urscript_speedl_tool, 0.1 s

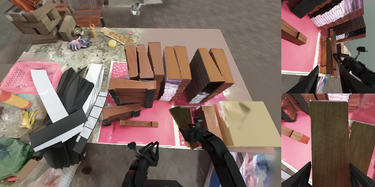R 257 679 104, -39 74 54, 91 21 36, 65. L 64 608 13, 55 37 75, 52 -86 5, 37. Base. Camera 806, -1 90 43, 100 1 0

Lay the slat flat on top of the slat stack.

speedl(in_tool([0.002, 0.176, -0.001, -1.04, -0.03, 0.41]), a=5) # right
rq_move(140) # right
speedl(in_tool([0.020, -0.011, -0.062, -0.01, 0.03, 0.04]), a=5) # left
rq_move(158) # left
set_base([0.000, 0.000, 0.00])
